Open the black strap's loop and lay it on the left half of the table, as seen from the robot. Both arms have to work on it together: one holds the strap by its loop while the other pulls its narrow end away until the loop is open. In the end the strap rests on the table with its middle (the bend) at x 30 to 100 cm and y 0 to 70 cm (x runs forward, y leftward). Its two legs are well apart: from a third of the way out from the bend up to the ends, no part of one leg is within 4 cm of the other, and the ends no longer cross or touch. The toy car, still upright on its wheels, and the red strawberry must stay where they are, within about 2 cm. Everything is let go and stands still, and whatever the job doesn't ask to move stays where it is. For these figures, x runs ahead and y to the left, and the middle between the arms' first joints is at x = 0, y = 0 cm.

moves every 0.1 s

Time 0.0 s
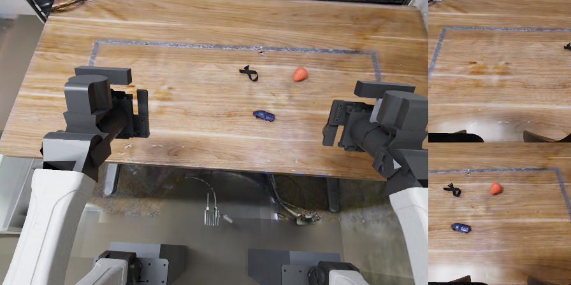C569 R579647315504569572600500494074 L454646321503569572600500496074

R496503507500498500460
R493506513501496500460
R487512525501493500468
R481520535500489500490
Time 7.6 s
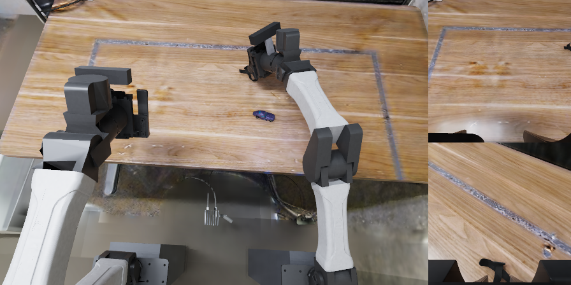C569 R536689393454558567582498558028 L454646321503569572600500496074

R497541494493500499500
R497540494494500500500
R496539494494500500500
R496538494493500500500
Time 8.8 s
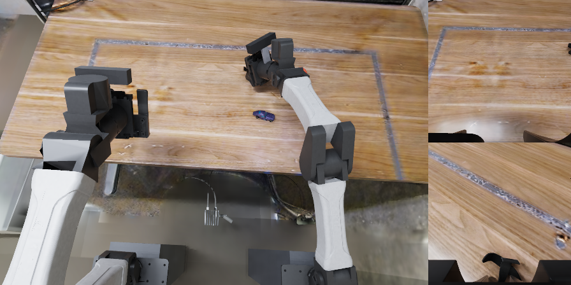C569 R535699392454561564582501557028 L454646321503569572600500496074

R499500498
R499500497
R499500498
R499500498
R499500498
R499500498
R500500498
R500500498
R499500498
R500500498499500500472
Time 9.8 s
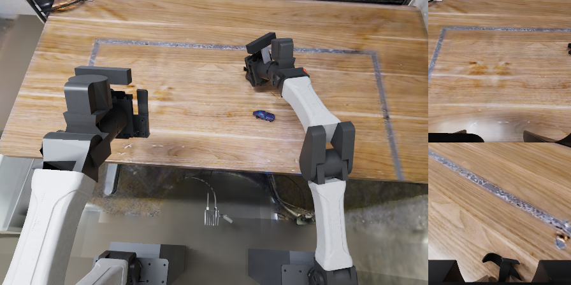C569 R536699392455561565582500557022 L454646321503569572600500496074

R499500498499500500472
R499501497498499500486
R499501496
R500501497
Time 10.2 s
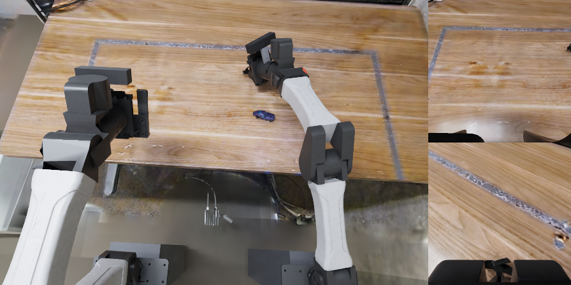C569 R535699392455562565582500557004 L454646321503569572600500496074

R500500497
R501494496500499500497
R502487496501499500497
R503473493504498500497
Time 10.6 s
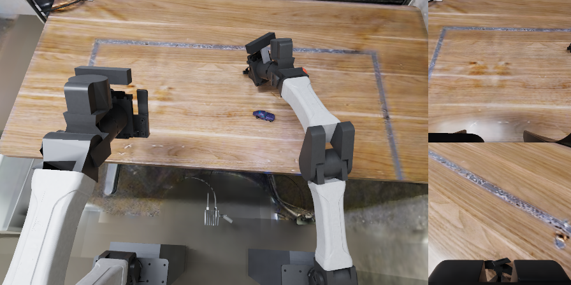C569 R535700391455562565582500557004 L454646321503569572600500496074

R504458490507498499497
R504457492508498500497
R497444495514497500497 L502501502499500499460
R489434496520496500497 L505502503498500498460
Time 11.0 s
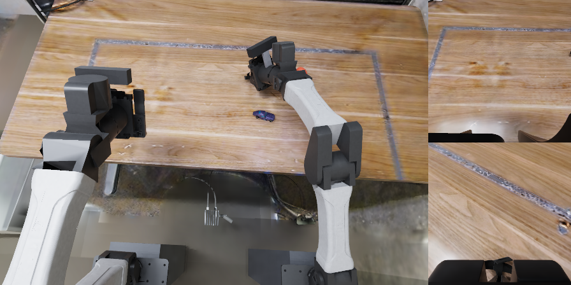C569 R536698384456565562582502557003 L454646321503569573600500496049

R488432501522496500497 L505502504498500498460
R478426504527496500497 L508504507495500496480
R474424506530497500497 L512509509492500494500
R476429503529498500497 L515513509489500493500
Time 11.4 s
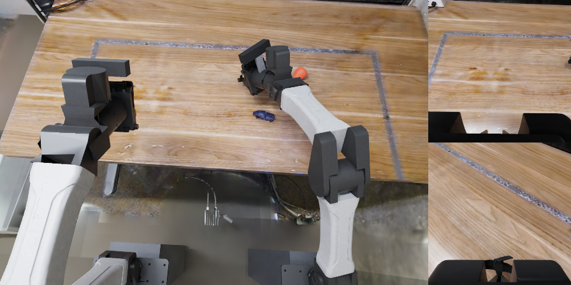C569 R528691378453560564579496562003 L454643325504567574600498497018

R473429502530498500497 L519518505487501492500
R474428502531498500497 L522520502485502491500
R477430502531499500497 L522520501485502491500
R476431498532499501498 L523520502484501490500
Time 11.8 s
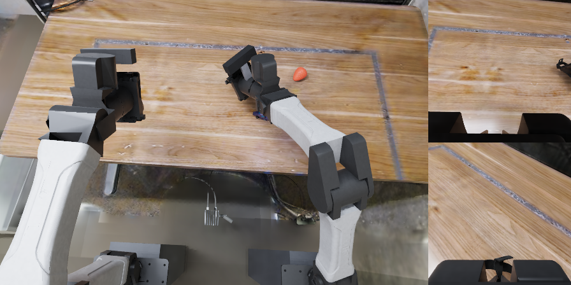C569 R519686373451553569576487564003 L458644329507571570600493496018

R475432495532500502497 L524520502483501489500
R480436496530500502498 L522520500484501490500
R480442493529500502498 L523521499484502490500
R482447488529501503498 L524522498483502490500
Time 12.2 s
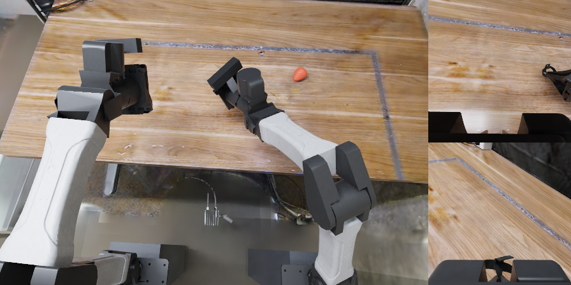C569 R509682365449543574572475564003 L463645333514576564599485497018

R487451488527501503498 L523520498484502491500
R485454485527501504498 L524521498483501490500
R484453485528501504498 L525522496483501490500
R486452486528501505498 L523521496483501490500
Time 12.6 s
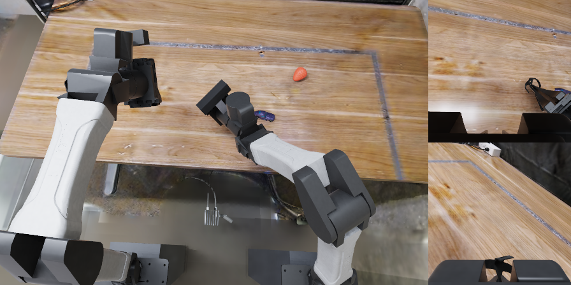C569 R502685355448537577570466563003 L469647336519579558598478497018

R485450487527501506498 L523522495483501491500
R487448490526502506498 L522521494484501491500
R491448493525502507498 L521521494485501492500
R493448496524502507498 L519520493485501493500
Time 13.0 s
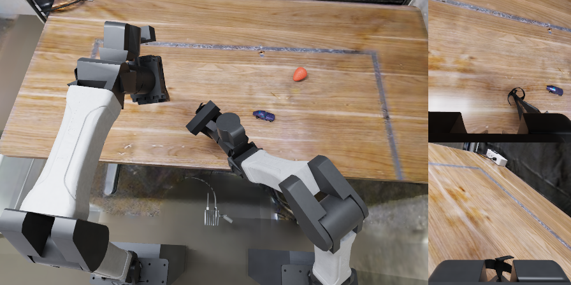C569 R497687348446530579567460562003 L473649337524582553596473498018

R498448502521503507498 L515518492487501494500
R499450504519503507498 L515518493487501494500
R500453503517503507498 L516518493487501494500
R500457501516502506498 L517518495487501494500
